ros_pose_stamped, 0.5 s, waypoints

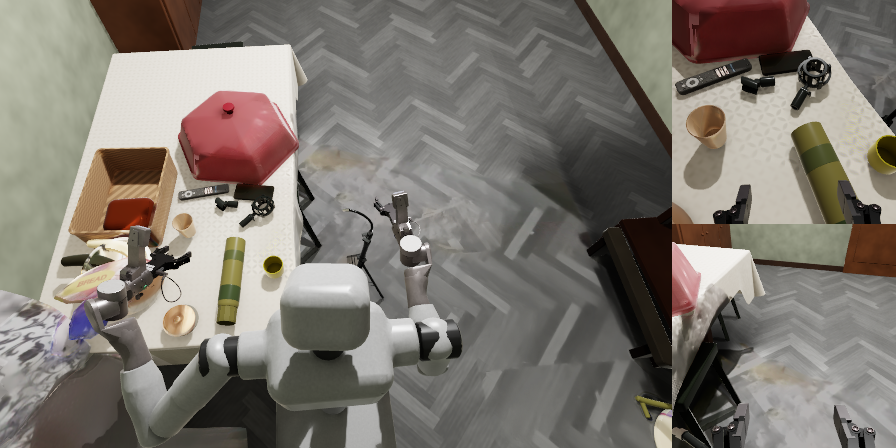R 570 -243 154, 95 13 -27, 14 -99 2, 70. L 355 437 270, 74 -33 -59, -35 -93 8, 70. Camera -185 -5 1349, 49 -3 -87, -8 -100 0
right_pose: {position: {x: 0.5702, y: -0.2428, z: 0.1540}, orientation: {x: -0.796, y: -0.064, z: -0.601, w: 0.035}}
right_gripper: {position: 0.0702}
left_pose: {position: {x: 0.3549, y: 0.4366, z: 0.2702}, orientation: {x: 0.880, y: -0.144, z: 0.438, w: 0.115}}
left_gripper: {position: 0.0702}

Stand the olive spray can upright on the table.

left_pose: {position: {x: 0.3318, y: 0.4364, z: 0.2503}, orientation: {x: 0.890, y: -0.083, z: 0.429, w: 0.132}}
